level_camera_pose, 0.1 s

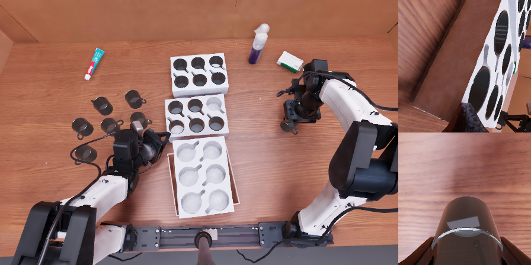R 323 741 308, 0 100 1, 100 0 -1, 47. L -106 729 246, 53 53 66, 34 -85 41, 0. Camera 795, 0 94 33, 100 0 0
R581685327500600501600500499047 L473682312553553566534415541000

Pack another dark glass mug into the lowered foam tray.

R579676327502599515600498500037 L473683311552555565534417543000
